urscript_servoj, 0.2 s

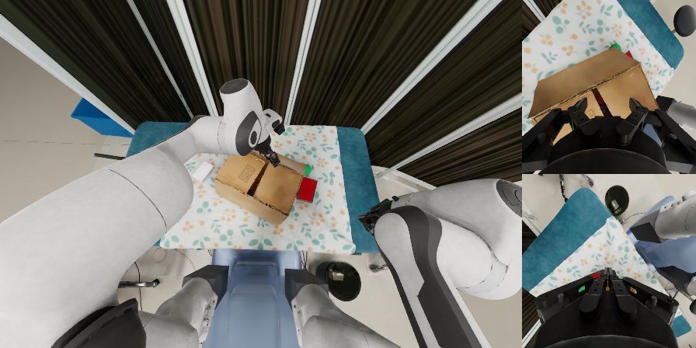R joints -14 -39 -5 -154 2 116 67, 325 -351 292, 3 7 -100, -75 66 2, 1. L joints -8 12 -15 -110 -17 123 -9, 548 -31 254, -7 -29 -95, -75 -61 24, 85. Camera 249 -12 842, 36 1 -93, 5 -100 1
servoj([-0.2527, -0.6791, -0.0881, -2.6830, 0.0265, 2.0159, 1.1698]) # right
rq_move(251) # right
servoj([-0.1461, 0.2175, -0.2548, -1.9137, -0.2941, 2.1461, -0.1489]) # left
rq_move(0) # left

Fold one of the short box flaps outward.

rq_move(255) # right
servoj([-0.1290, 0.1916, -0.2511, -1.9824, -0.3847, 2.1395, -0.2097]) # left
